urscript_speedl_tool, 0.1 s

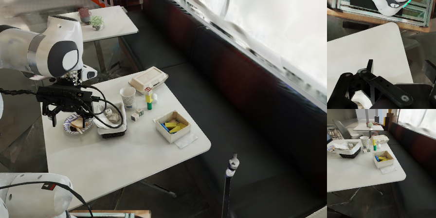R -313 557 482, -17 96 -23, -97 -21 -12, 88. Camera 904, 0 70 71, 100 0 0

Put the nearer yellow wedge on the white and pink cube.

speedl(in_tool([-0.074, -0.101, 0.028, 0.08, -0.03, 0.40]), a=5)
rq_move(0)
